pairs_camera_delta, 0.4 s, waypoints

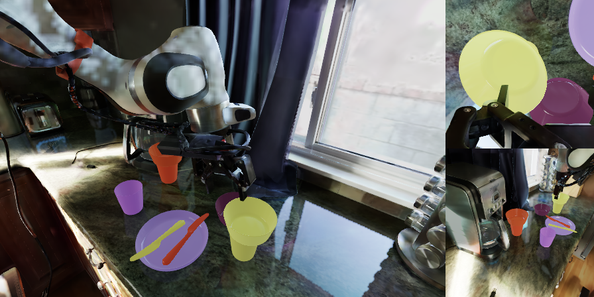R 10 109 508, 19 91 36, -82 -6 58, 88. Camera 493, 2 -88 -47

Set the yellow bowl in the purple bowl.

position x=+2 y=+2 z=-6 rotation rx=-1.0 ry=+0.6 rz=+0.3 grip=+1
